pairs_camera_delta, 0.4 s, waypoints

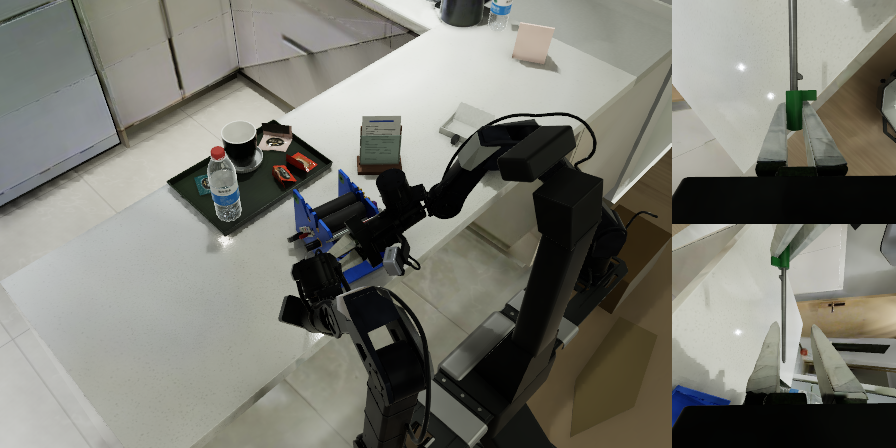R -15 81 1217, -83 55 -10, -35 -65 -67, 29. L -66 172 1166, -33 17 93, 91 31 27, 15. Camera 1148, 0 -66 -75

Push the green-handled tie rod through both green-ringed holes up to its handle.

R: position x=-47 y=+36 z=-3 rotation rx=+2.7 ry=+1.4 rz=+1.1 | L: position x=+0 y=+0 z=+0 rotation rx=+0.0 ry=+0.1 rz=+0.0 grip=-15
